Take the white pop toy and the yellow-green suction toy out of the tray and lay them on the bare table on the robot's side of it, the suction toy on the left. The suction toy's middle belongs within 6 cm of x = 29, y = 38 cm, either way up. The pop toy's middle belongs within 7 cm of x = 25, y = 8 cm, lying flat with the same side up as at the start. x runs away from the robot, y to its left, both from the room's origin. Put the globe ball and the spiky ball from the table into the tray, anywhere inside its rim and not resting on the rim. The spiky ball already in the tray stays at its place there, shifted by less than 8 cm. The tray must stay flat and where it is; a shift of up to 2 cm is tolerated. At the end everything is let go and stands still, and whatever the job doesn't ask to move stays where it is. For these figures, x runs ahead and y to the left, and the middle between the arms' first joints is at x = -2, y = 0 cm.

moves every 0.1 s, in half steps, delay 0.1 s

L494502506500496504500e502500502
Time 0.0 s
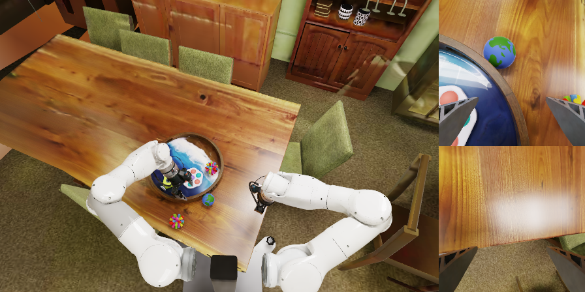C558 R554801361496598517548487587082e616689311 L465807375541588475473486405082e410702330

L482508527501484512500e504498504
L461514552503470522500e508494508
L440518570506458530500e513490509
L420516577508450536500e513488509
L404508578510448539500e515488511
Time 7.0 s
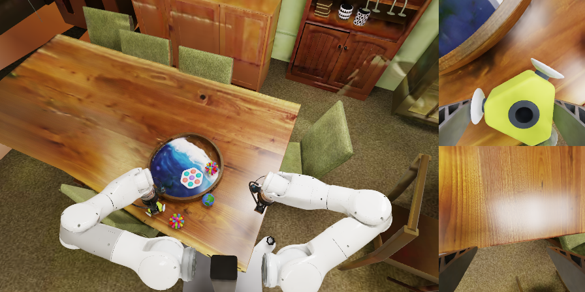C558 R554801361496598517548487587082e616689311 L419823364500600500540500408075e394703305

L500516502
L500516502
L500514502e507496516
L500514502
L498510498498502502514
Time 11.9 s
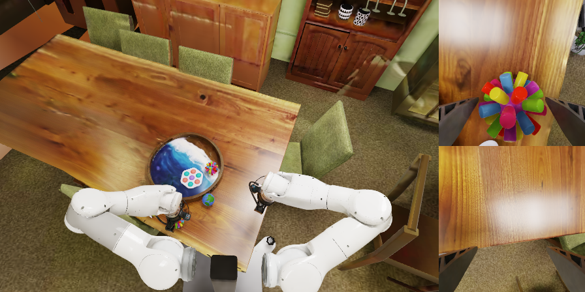C558 R554801361496598517548487587082e616689311 L449824344500600500467499405081e401695315

L500508500500498500460
L498502502502498500460
L500500500500500500460
L500500500500500500460
L500500500500500500460
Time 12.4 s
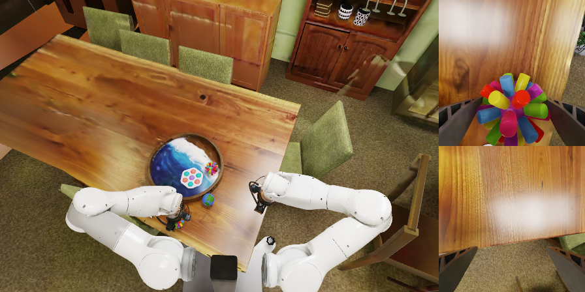C558 R554801361496598517548487587082e616689311 L449825344500600500468500405071e401696316

L500488500
L500476500
L500482502
L500482500
L500476500
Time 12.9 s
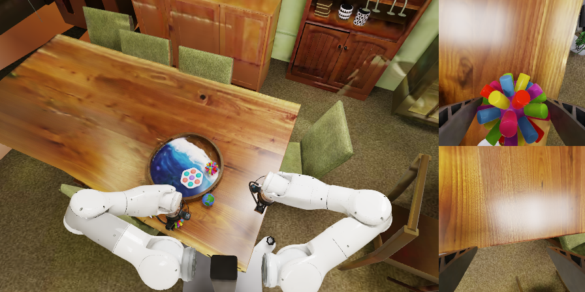C558 R554801361496598517548487587082e616689311 L449822344499600500468500405071e400695313

L502470502
L502470500
L502472500
L502472500
L502470498
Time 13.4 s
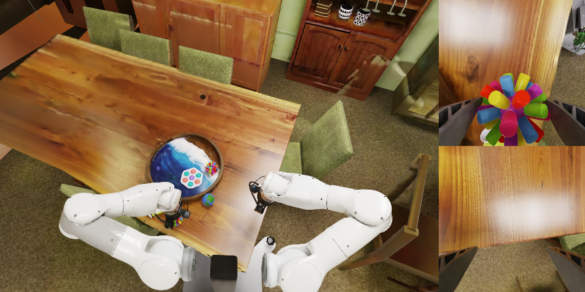C558 R554801361496598517548487587082e616689311 L449815344499600500468500405071e399692309

L502470498
L500470500
L500478500
L502478500
L502474498
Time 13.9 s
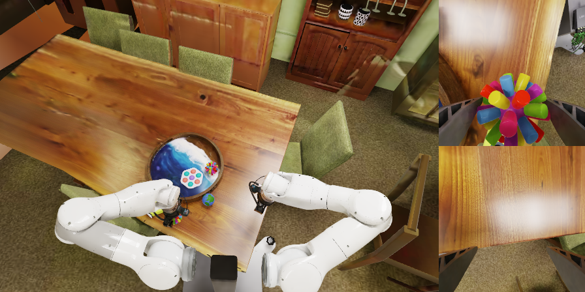C558 R554801361496598517548487587082e616689311 L449808344499600500468500405071e398689305

L502470500
L502474500
L502486500
L500496500
hold
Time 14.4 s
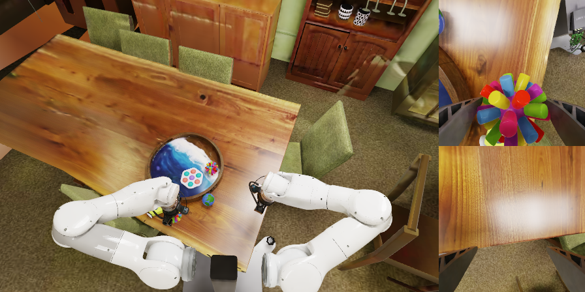C558 R554801361496598517548487587082e616689311 L449803344500600500468500405071e398688302

hold
hold
L491504515502502500490e500500502
L467512556512504505490e509492513
L433522612523508515490e520484533
L407526654529518522490e531482554
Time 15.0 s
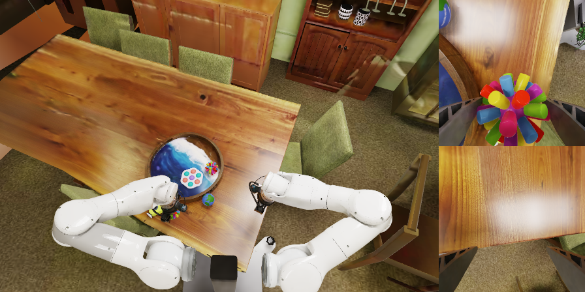C558 R554801361496598517548487587082e616689311 L445804352497600506465505406070e399687304

L397524684534526526490e540486568
L401522694534536528490e547494577
L423520689530544528490e553504583
L452522673526550525490e555514583
L483524649519552521490e555524575
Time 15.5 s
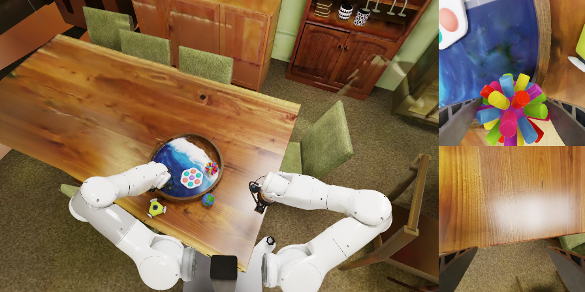C558 R554801361496598517548487587082e616689311 L424811398483592537435518426070e410686321

L503528616511546517490e548530565
L517526583507536512490e539528550
L515516549502522506490e526518529
L505506520500508502490e511508511
L502500508
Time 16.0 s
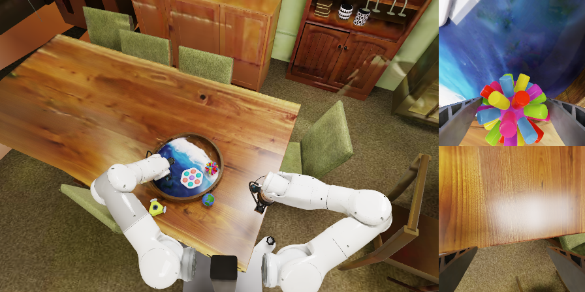C558 R554801361496598517548487587082e616689311 L425817420488587548414515451070e419691334

hold
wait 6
L500508500
L500518500
L500520498
L500516500
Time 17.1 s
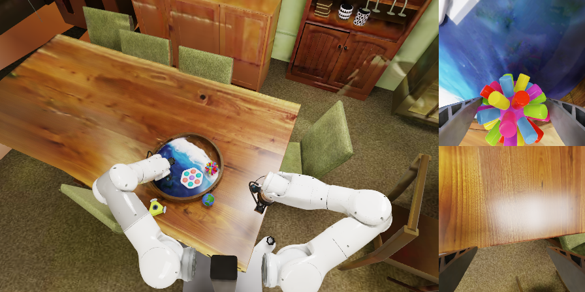C558 R554801361496598517548487587082e616689311 L425819420488587548414515452070e420693335

L500512502
L500512500
L500508500500500500514
L500504500500500500512
L500500500500500500510
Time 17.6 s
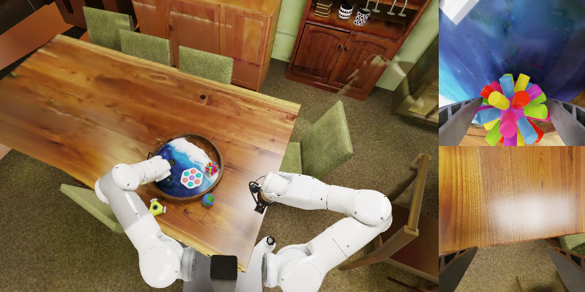C558 R554801361496598517548487587082e616689311 L425822420488587548414515452075e420694336

hold
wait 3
L502490492
L503480488
L501474486
L501474484
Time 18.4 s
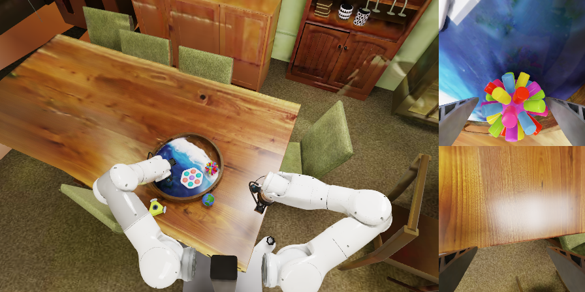C558 R554801361496598517548487587082e616689311 L426819419488587548414515452081e420692335

L499478486
L501480486
L501478486
L501474486
L499478486
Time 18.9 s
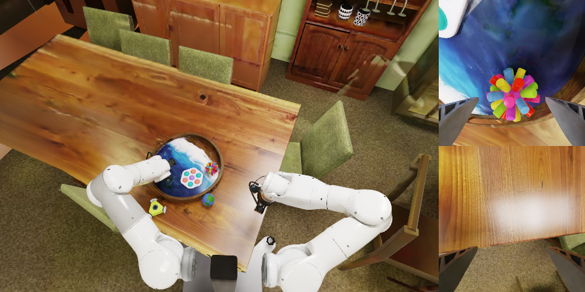C558 R554801361496598517548487587082e616689311 L427812416488587548414515452081e418688331

L499490490
L500498496
hold
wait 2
L514500495498500500500e504498504
L559502482490500495500e519494513
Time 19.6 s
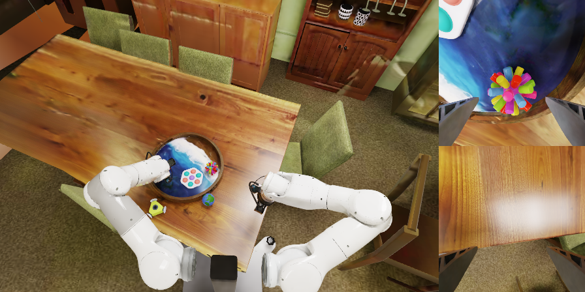C558 R554801361496598517548487587082e616689311 L427811414488587548414514451081e418686330

L624504459477500489500e540488526
L674508428467504488500e558486535
L702508392459508488500e568488538
L702506362453512489500e570490536
L681498351455516491500e566494530
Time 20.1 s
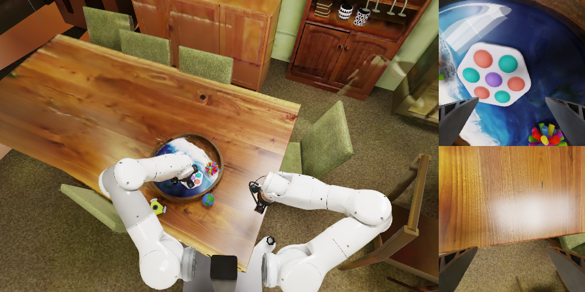C558 R554801361496598517548487587082e616689311 L463812396496597523414508449081e429683336

L638494364462516494500e555496523
L585494407474510498500e535500514
L534498462490504501500e514502507
L508500492
hold
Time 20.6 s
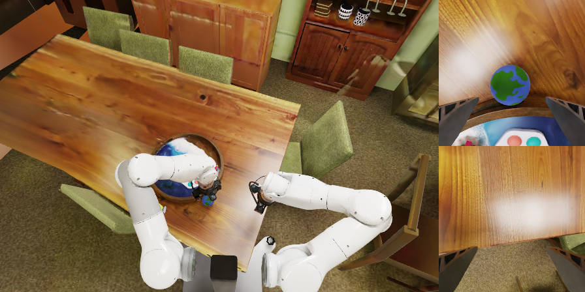C558 R554801361496598517548487587082e616689311 L487811373500600500410500456081e439682341

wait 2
L492512498
L486520499
L486528497
L492528498
L496530500
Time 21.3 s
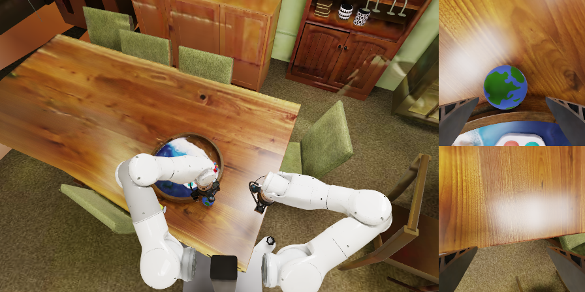C558 R554801361496598517548487587082e616689311 L485815372500600500410500456081e439684342

L498530502
L498530500
L498530500
L498528500
L498524500
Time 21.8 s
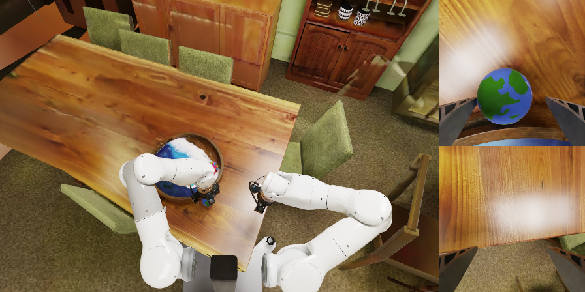C558 R554801361496598517548487587082e616689311 L485822372500600500410500456081e440688344

L498520502
L498518502
L498510502500500500460
L500504502500500500460
L500502502500500500460
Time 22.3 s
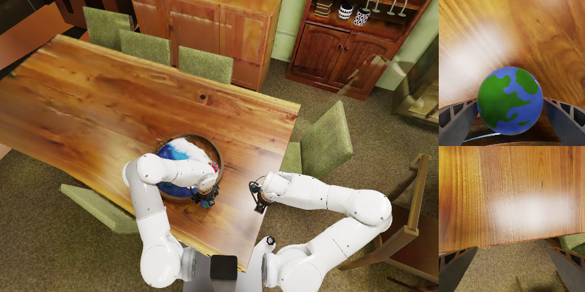C558 R554801361496598517548487587082e616689311 L485826372500600500410500456060e441691345

L500502500500500500460
L500500500500500500460
L500500500500500500460
hold
L500490500
L500478500
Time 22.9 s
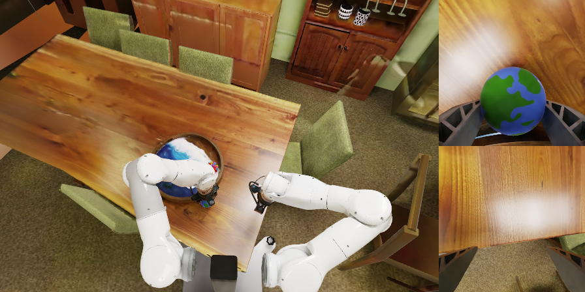C558 R554801361496598517548487587082e616689311 L485826372500600500410499456052e441691345

L500468500
L502468500
L502474500
L500474500
L500470500
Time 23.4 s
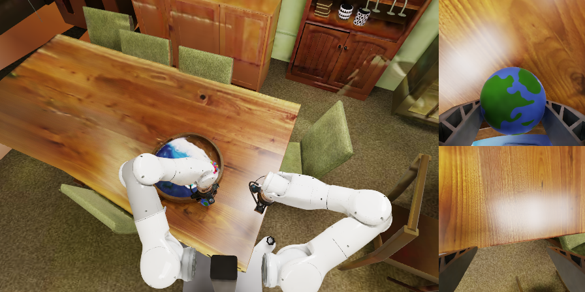C558 R554801361496598517548487587082e616689311 L485820372499600500410499456052e440687343

L502468502
L502468502
L502468500
L502470500
L502470500
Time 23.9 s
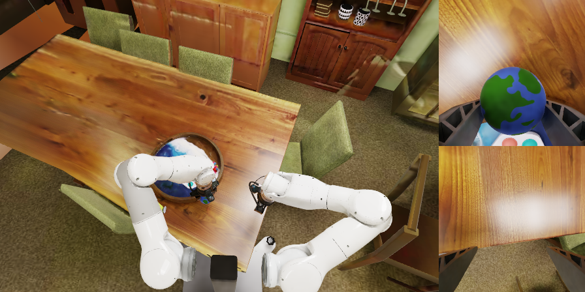C558 R554801361496598517548487587082e616689311 L485812372499600500410499456052e438682340

L500468500
L502468502
L502468500
L502468500
L502468500
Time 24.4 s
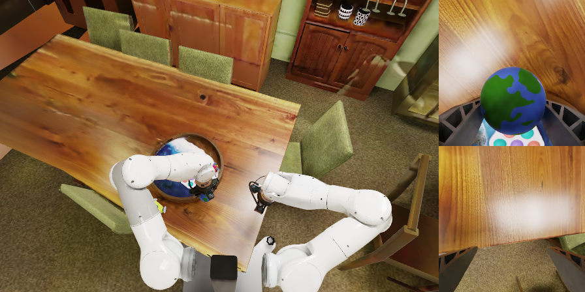C558 R554801361496598517548487587082e616689311 L485805372499600500410499456052e436679337

L502476502
L500476502
L500472500
L502468500
L502476500
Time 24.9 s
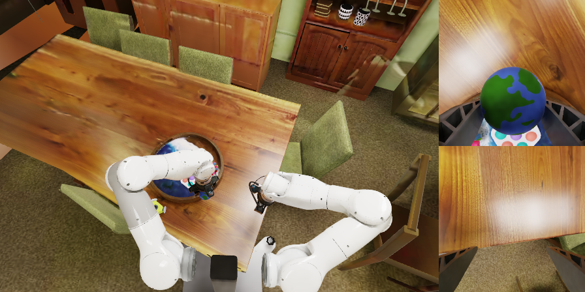C558 R554801361496598517548487587082e616689311 L485799372499600500410499456052e435676335

L502488500
hold
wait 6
L497504516504500498490e498504502
L493516556510500497490e503512510
L480532609520500497490e509526523
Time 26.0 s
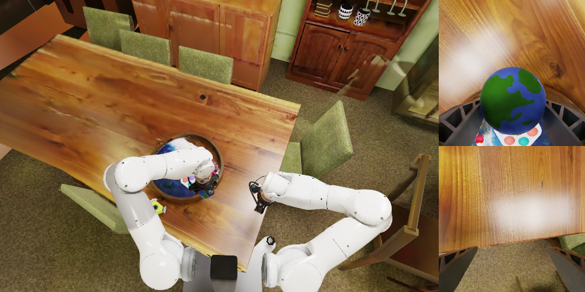C558 R554801361496598517548487587082e616689311 L485797375501600502410501456052e434676334

L463544652528500498490e514538531
L443550680534504500490e516548537
L423552689536508504490e518556539
L407552682535514510490e520562539
L402546664533520514490e520566535
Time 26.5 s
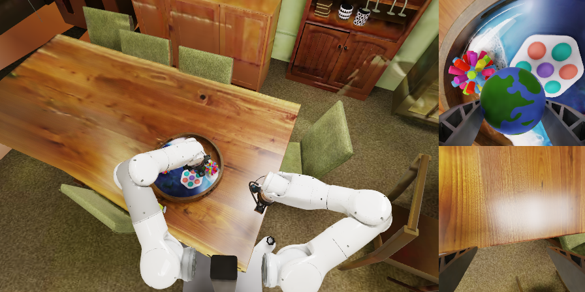C558 R554801361496598517548487587082e616689311 L471809421502595532407514466052e438688343

L404540640529524518490e518566531
L410536612521524519490e518562525
L427530583515522517490e515554519
L445520557511518515490e511542513
L468512530505512512490e508526508
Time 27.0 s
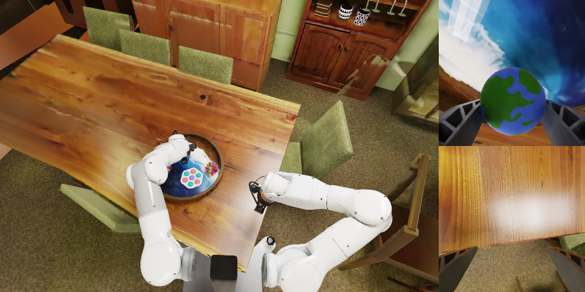C558 R554801361496598517548487587082e616689311 L453816446498587549401505486052e442700348

L489506513502506504490e504512504
L498502504
L498504500
L498504498
L498504498
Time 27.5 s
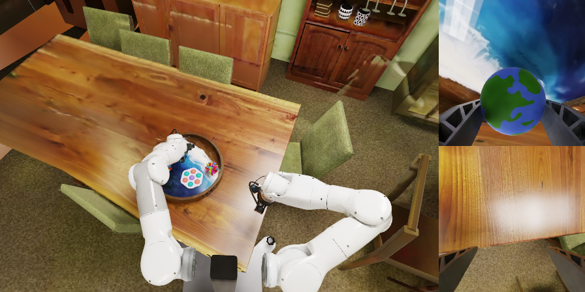C558 R554801361496598517548487587082e616689311 L450817449497586550401503490052e442703349

L498504498
hold
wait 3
L500508500
L500518500
L502520500
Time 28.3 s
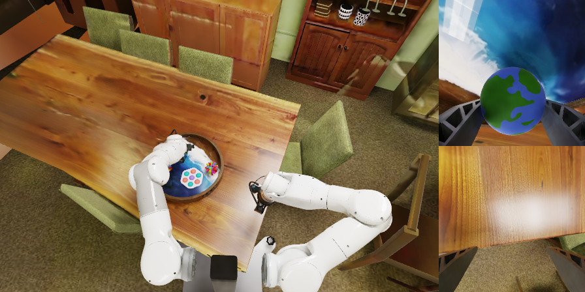C558 R554801361496598517548487587082e616689311 L450819449497586550401503490052e442704349

L502514502
L504510502
L504512502
L504508500500500500530
L504504500500500500530
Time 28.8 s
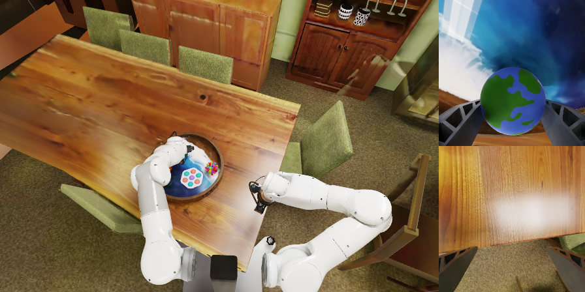C558 R554801361496598517548487587082e616689311 L449822449497586550401503490054e443707350

L504502498498500500525
L504500498498500500506
L504500500
L504500500
hold
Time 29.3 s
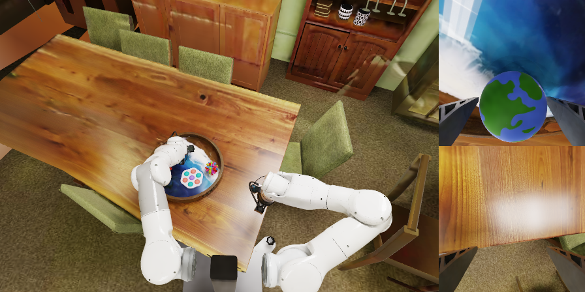C558 R554801361496598517548487587082e616689311 L450823449497587550401502490081e443707350

L502490494
L501480488
L499472488
L497472486
L499476486
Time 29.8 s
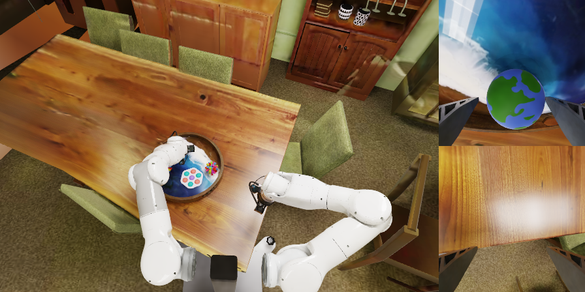C558 R554801361496598517548487587082e616689311 L450819447497587549401503490081e442703349

L499476486
L497476484
L497474486
L497478488
L498488494
